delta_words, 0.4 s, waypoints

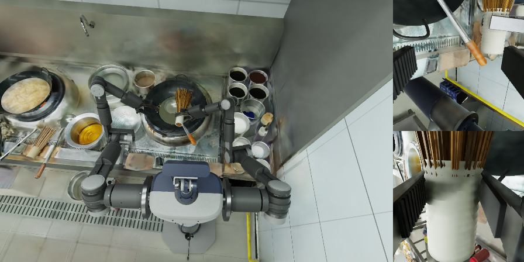R -83 1071 681, -75 64 17, 64 77 -6, 43. L -227 1012 671, 69 72 -4, 72 -69 -5, 73. Camera 1378, 2 88 48, 100 -2 0

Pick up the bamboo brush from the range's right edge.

R left 64 down 9 away 27 tipaway 1 cw 1 tipleft 4 close 43 L right 0 tipaway 0 open 2
